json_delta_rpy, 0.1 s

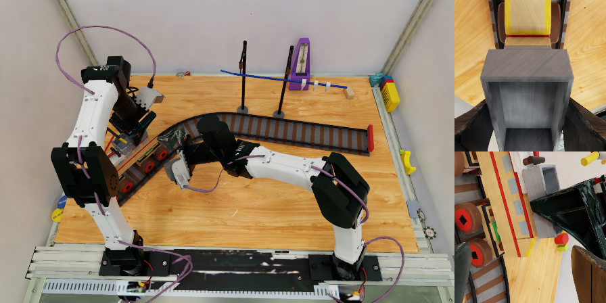R 261 211 208, -1 96 -26, 51 23 83, 80. L 338 327 175, 11 -9 -99, -63 -78 0, 52. Camera -178 10 953, 51 3 -86, 2 -100 -2

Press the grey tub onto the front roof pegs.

{"left": {"position": {"x": 0.4, "y": 0.5, "z": 0.3}, "rotation": {"roll": 0.0, "pitch": -0.2, "yaw": 0.0}, "grip": 0.88}}
